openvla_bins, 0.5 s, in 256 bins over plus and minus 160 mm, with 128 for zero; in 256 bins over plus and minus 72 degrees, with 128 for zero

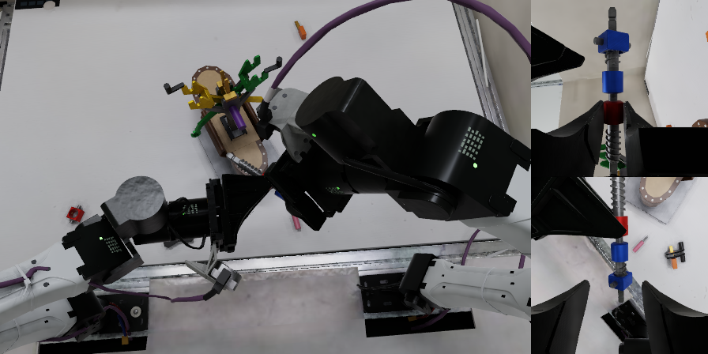R 51 19 554, -52 4 85, 57 -73 38, 56. L 0 16 604, 98 -9 17, -13 34 93, 21. Camera 804, -1 -33 -94

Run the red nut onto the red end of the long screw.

128 128 128 128 128 128 165 127 132 135 126 126 128 0
